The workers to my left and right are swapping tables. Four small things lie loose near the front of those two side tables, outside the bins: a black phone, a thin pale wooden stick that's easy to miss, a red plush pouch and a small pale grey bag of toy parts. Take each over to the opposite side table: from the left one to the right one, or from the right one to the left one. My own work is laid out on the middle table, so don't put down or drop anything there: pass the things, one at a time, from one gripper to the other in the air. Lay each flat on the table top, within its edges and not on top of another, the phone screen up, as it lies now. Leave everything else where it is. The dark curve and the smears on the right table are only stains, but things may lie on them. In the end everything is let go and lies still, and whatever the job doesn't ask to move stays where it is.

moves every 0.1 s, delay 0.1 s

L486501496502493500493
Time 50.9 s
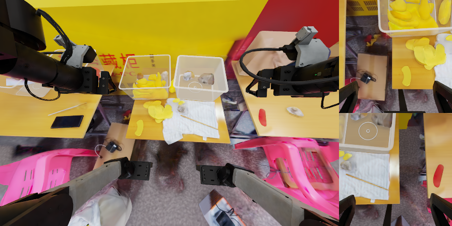C564 R576567299503587548600499497098 L438570305501589545600501496098

L471502492503486500493
L461504489504481500489
L459503487506480500492
L459504488506480501489
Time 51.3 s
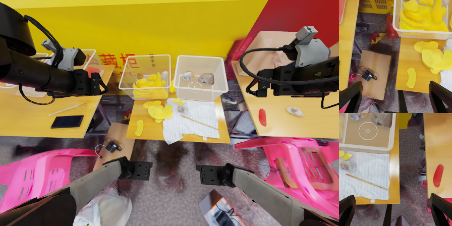C564 R576567299503587548600499497098 L429571304494588547599501511086

L460506489506480501492
L460509492505480501489
L460511492505479501492
L460513494505478501489
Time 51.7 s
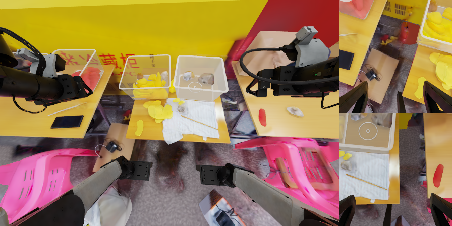C564 R576567299503588548600499497098 L415574302482585550595501532071

L460514494504478502492
L460515495504477502489
L460516496504477502492
L460520498503476502489
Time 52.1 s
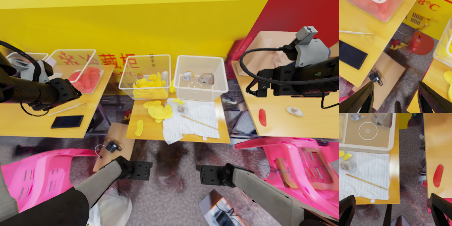C564 R576567299503588548600499497098 L402578302469581550586500552056

L459523499502476501492
L459526501501475501489
L459526501502475501492
L461526502502475502493
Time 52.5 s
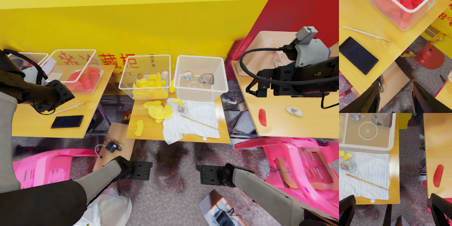C564 R576567299503588548600499497098 L389584305456577546572500569042

L461526502502474502500
L462527504501474503500
L463528505501474503500
L465528507500474504500
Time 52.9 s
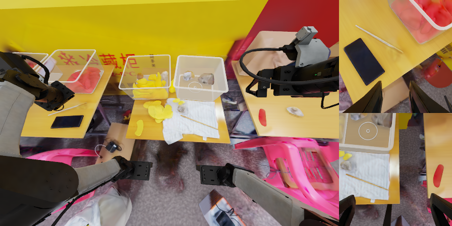C564 R576567299503588548600499497098 L377592309444574537554499584037

L466527508501474504500
L467523512501474505500
L467516516503474507500
L468509519504476509500
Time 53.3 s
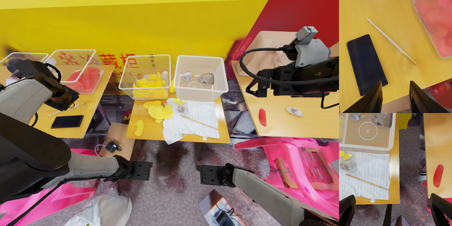C564 R576567299503588548600499497098 L367605313436575520532502595037

L472505517504478509500
L477502514503481508500
L484496509503487507500
L487496508503489507500
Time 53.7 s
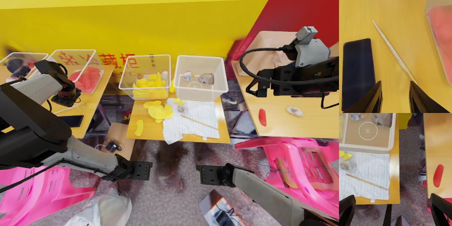C564 R576567299503588548600499497098 L360610318431571508515503599037

L488497508502490506500
L489499510502491505500
L491500508501492504500
L492499507501493504500
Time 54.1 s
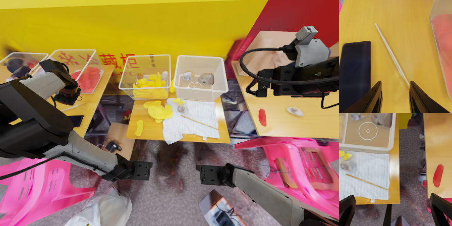C564 R576567299503588548600499497098 L356612320427569502505502600037

L492497508501493504500
L493498508501494504500
L493499508501494504500
L495498506500495504500
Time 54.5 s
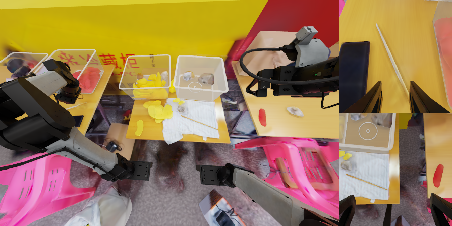C564 R576567299503588548600499497098 L354613322427568498499501600037

L496496504500497503500
L497494503500498503500
L498494504500498503500
L498494504500499503500
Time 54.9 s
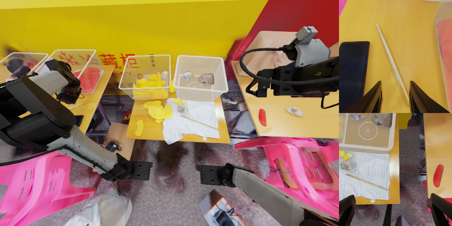C564 R576567299503588548600499497098 L354614322426567497497501600037

L498495504500499503500
L498496502
L498497502
L499498501
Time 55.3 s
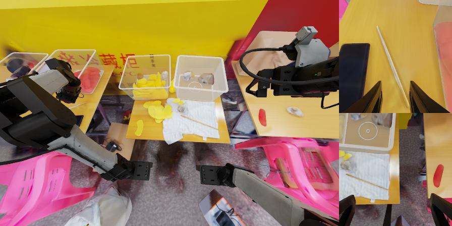C564 R576567299503588548600499497098 L353613323425566496496501600037

hold
hold
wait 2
L488510496502497501500
L477518492503493503500
